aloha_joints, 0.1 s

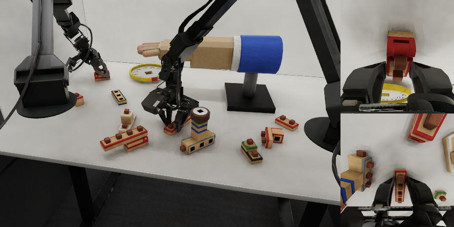R joints 56 35 13 -1 42 -96, 228 57 20, 0 0 -100, 43 90 0, 31. L joints 23 52 -20 145 -57 97, 545 416 30, 28 -42 -86, 83 56 0, 31. Camera -451 -73 476, 84 17 -52, 20 -98 0
[0.401, 0.915, -0.356, 2.523, -1.000, 1.697, 0.46, 0.980, 0.607, 0.232, -0.017, 0.733, -1.682, 0.46]

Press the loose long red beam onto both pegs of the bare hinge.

[0.393, 0.846, -0.300, 2.534, -1.011, 1.675, 0.00, 0.976, 0.567, 0.238, -0.017, 0.768, -1.686, 0.00]
